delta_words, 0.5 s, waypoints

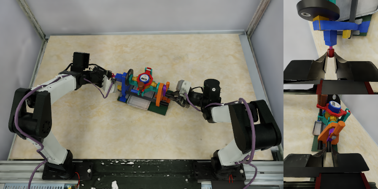R 99 873 476, -88 25 40, 34 -26 90, 16. L -183 857 584, 67 62 39, -25 70 -67, 22. Camera 953, -3 87 49, 100 4 0

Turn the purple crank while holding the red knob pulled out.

R left 7 up 3 near 22 tipnear 1 cw 1 close 16 L left 4 up 1 away 3 tipaway 1 ccw 1 tipleft 1 close 22
